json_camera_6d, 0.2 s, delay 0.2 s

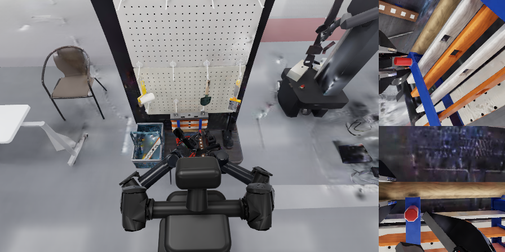R 114 31 1380, -31 -77 55, -1 -58 -82, 24. L 60 63 1306, 44 -37 82, 64 -51 -58, 26. Camera 1342, -1 -57 -82
{"right": {"position": [0.114, 0.031, 1.380], "rotation": [-0.949, 0.265, -0.171, -0.014, -0.576, -0.817], "gripper": 0.024}, "left": {"position": [0.060, 0.063, 1.306], "rotation": [-0.636, -0.772, -0.014, 0.636, -0.514, -0.575], "gripper": 0.026}}

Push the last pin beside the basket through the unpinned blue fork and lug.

{"right": {"position": [0.114, 0.031, 1.379], "rotation": [-0.949, 0.265, -0.172, -0.013, -0.575, -0.818], "gripper": 0.000}, "left": {"position": [0.019, 0.083, 1.289], "rotation": [-0.543, -0.834, -0.095, 0.762, -0.442, -0.474], "gripper": 0.026}}
